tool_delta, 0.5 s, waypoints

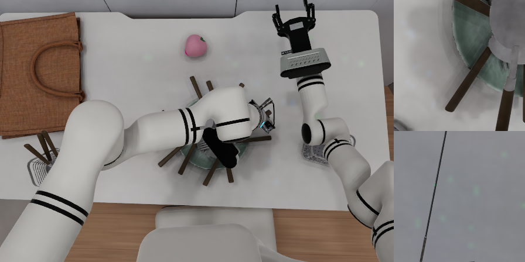R 190 708 443, -13 5 99, 96 -24 14, 62. L 126 799 187, 32 92 23, -59 0 81, 13. Camera 889, -6 98 18, 100 6 0

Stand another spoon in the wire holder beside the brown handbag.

L536582449480486499487
